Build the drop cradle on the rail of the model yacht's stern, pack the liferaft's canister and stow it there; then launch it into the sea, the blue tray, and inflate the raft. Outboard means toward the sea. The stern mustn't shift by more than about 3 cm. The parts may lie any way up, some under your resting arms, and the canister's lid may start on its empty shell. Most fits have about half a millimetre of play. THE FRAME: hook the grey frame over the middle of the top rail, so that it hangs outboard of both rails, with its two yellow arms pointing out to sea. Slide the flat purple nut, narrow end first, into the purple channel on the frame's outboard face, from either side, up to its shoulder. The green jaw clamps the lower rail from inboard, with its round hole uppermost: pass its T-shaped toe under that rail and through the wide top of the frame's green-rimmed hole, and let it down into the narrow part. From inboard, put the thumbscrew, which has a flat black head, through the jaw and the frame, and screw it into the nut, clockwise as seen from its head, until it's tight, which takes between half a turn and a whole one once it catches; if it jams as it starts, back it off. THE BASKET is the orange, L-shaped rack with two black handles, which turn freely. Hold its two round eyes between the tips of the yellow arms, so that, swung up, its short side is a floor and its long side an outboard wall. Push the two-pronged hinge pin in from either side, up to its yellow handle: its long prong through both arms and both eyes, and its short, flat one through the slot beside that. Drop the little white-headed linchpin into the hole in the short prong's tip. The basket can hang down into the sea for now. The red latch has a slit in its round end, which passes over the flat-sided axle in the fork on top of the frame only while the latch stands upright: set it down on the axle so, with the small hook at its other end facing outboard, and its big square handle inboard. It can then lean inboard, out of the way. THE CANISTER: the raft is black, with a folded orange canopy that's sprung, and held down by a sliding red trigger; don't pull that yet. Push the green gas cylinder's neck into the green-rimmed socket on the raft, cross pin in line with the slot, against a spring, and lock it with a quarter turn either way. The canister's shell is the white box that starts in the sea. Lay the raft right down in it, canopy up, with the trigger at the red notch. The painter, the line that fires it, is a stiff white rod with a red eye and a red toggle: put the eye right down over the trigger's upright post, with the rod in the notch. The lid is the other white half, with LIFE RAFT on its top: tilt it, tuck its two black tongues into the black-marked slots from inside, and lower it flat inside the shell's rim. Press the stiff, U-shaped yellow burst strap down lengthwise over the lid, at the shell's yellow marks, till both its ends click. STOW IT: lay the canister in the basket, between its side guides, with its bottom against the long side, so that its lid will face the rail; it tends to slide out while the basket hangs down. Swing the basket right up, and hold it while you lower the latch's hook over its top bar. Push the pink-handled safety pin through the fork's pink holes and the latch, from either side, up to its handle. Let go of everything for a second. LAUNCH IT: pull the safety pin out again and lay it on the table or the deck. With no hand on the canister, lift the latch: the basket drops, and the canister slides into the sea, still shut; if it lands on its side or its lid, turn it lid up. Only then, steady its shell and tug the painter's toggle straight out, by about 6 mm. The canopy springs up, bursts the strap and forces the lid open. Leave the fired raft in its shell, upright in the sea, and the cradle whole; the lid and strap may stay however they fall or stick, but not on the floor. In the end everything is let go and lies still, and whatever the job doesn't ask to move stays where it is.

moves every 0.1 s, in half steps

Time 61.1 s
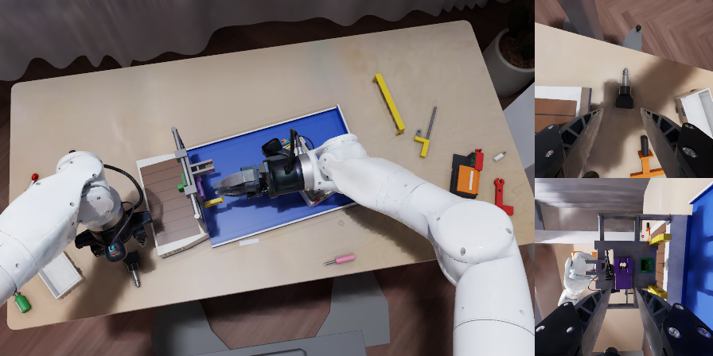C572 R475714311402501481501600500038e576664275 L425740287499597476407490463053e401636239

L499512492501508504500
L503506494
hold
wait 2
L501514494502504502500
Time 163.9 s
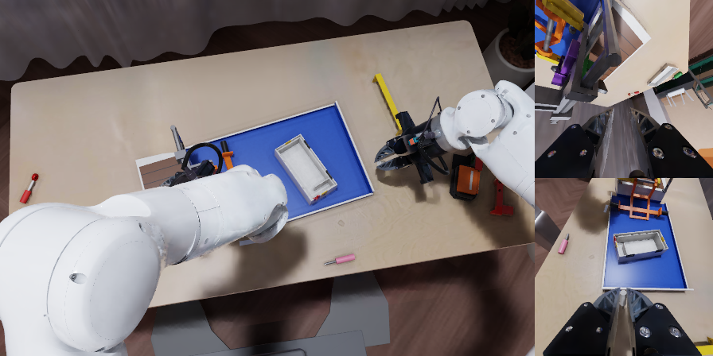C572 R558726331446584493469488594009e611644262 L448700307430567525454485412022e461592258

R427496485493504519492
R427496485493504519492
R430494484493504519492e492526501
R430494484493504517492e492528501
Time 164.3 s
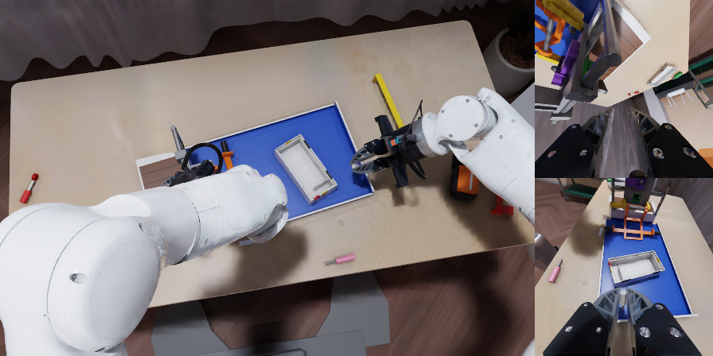C572 R544724328435576491474489596009e609647262 L448700307430567525454485412022e461592258

R428494483491504519492
R426494483493504519492
R428496483493504517492
R428496481493504519492
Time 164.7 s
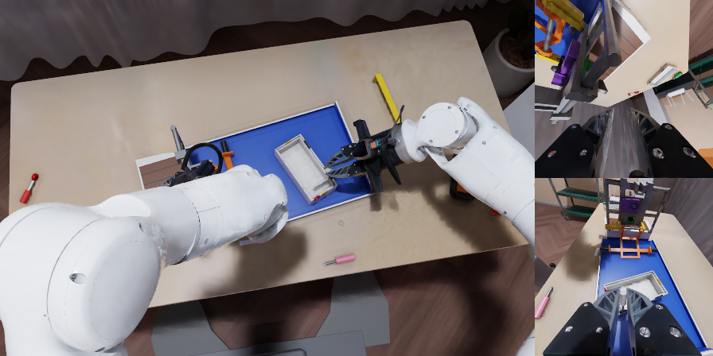C572 R530723325426566490478490597009e608651263 L448700307430567525454485412022e461592258

R428496483493504519492
R428496481493504517492
R426494481493504517492
R428494480493504517492
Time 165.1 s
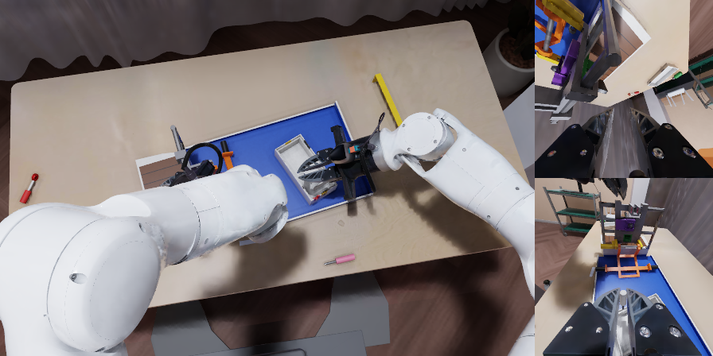C572 R515721323418556491483492598009e605655263 L448700307430567525454485412022e461592258

R428496481491504517492
R428494481491502519492e480536501
R428494481493504519492e478540499
R430496484493506517492
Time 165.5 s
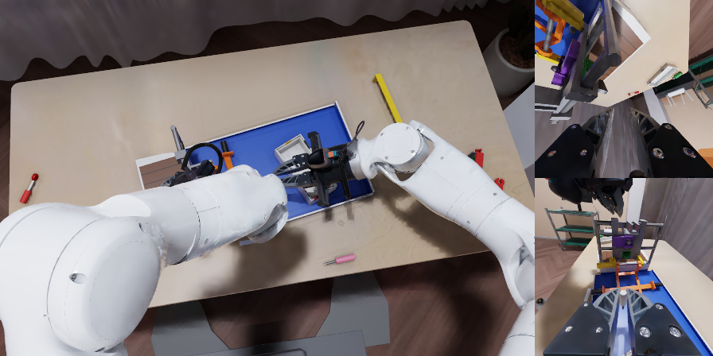C572 R503720320412546491487494599009e602660264 L448700307430567525454485412022e461592258

R428496480493504517492
R428494480493504519492
R428494480493504519492
R428494481493504517492
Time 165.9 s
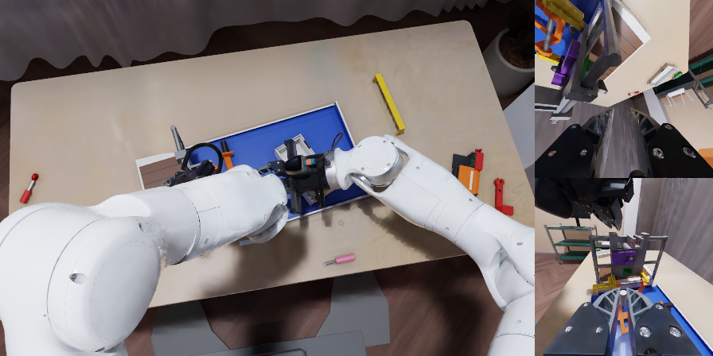C572 R487718316406533492491497600009e597665264 L448700307430567525454485412022e461592258

R455498487494502511492
R463500489495502509492
R461500492497504510492
R455498489496502512492
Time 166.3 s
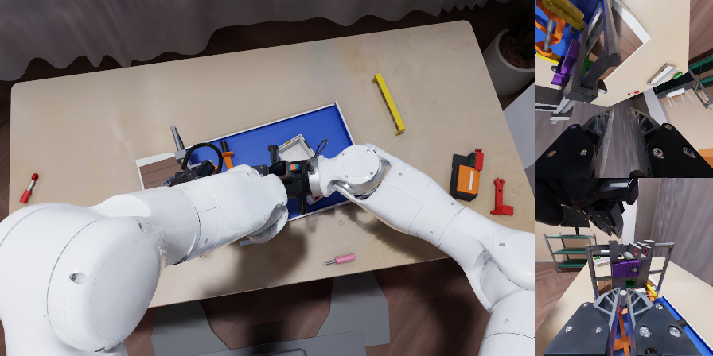C572 R479717314404526493493499600009e593669265 L448700307430567525454485412022e461592258

R475500494497502508492e485522494
R480502497497502506492e487520494
R479504495497502506492
R477504493497502506492
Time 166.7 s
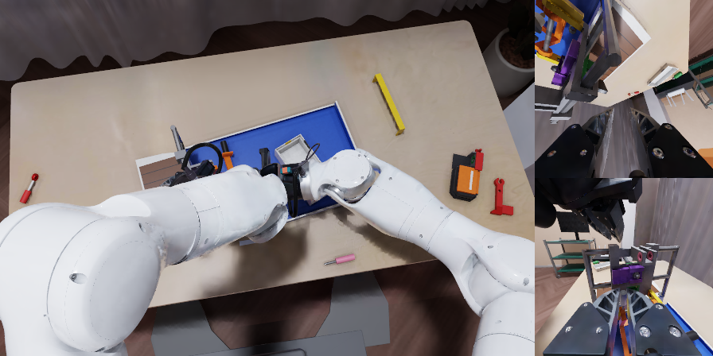C572 R475717313403522494494500600009e590672264 L448700307430567525454485412022e461592258

R482504495
R484504498497502504492
R484504498497502506492
R484504498
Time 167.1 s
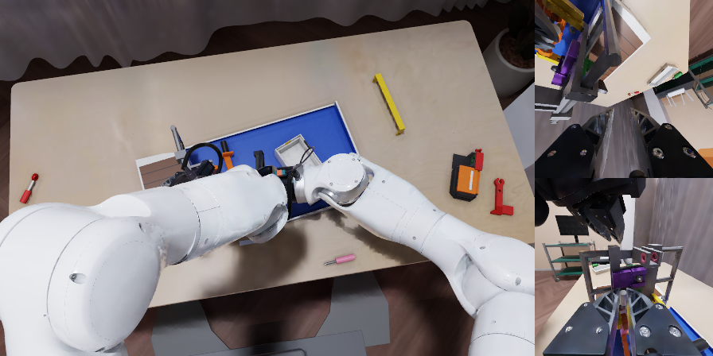C572 R472718312402519494494501600009e588674264 L448700307430567525454485412022e461592258

R486504498
R490502499
R496504499
R498504500
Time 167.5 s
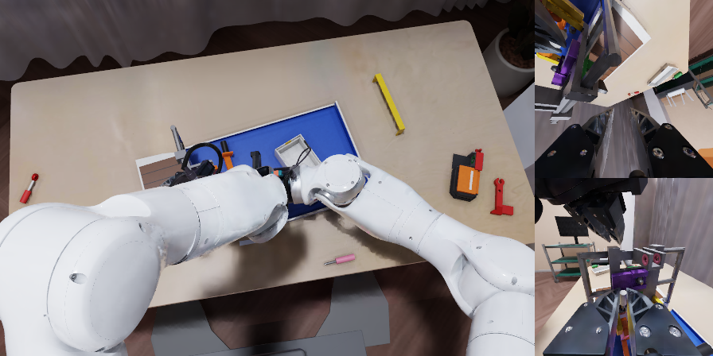C572 R470718312402518494495501600009e587674264 L448700307430567525454485412022e461592258

R500504500
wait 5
R498504498
R496506497
R497508495
R498508498
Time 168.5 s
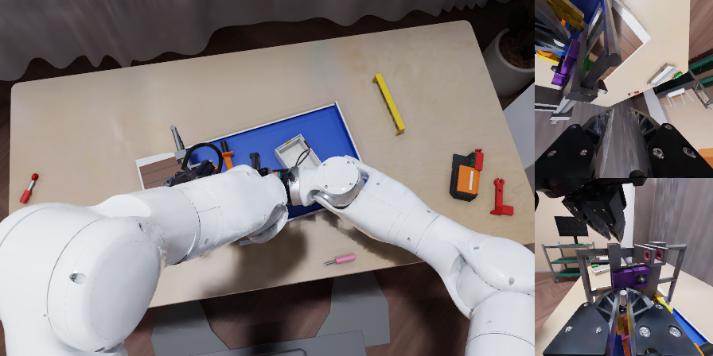C572 R470719312402518495495502600009e586675264 L448700307430567525454485412022e461592258

R498506498
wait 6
R500502500
hold
R500502500
R498502500
hold
